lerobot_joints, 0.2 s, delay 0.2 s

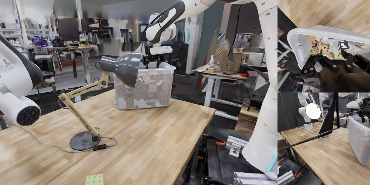R joints -27 23 -10 -100 -5 138 15, 567 -443 285, 12 -26 -96, 76 64 -8, 78. Camera 283 589 505, 32 -88 -35, -94 -35 1
{"j1.pos": -26.9, "j2.pos": 23.5, "j3.pos": -10.4, "j4.pos": -99.9, "j5.pos": -5.2, "j6.pos": 137.6, "j7.pos": 15.4, "grip.pos": 88}

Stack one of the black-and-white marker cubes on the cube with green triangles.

{"j1.pos": -27.5, "j2.pos": 34.7, "j3.pos": -6.4, "j4.pos": -80.7, "j5.pos": -2.4, "j6.pos": 123.6, "j7.pos": 10.9, "grip.pos": 88}
